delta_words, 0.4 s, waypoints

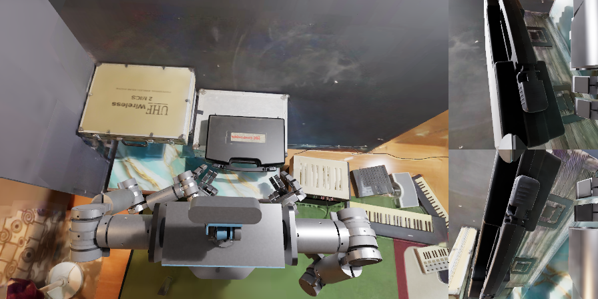R 298 1274 301, -41 -9 91, 52 -84 15, 83, tips -105 -31 155, -150 -118 152, -129 -140 153, -51 -80 43, -35 -101 42. L -71 1269 332, 49 -13 86, 57 80 -20, 82, tips -107 40 151, -143 127 148, -120 147 150, -47 84 41, -28 104 41. Camera 1482, 1 94 34, 100 -1 0

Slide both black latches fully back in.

R left 29 down 5 near 4 cw 1 tipright 2 close 2t500501500r500500500l500500500 L right 33 down 10 near 17 tipnear 2 cw 5 tipleft 1 close 1r500500500l500500500
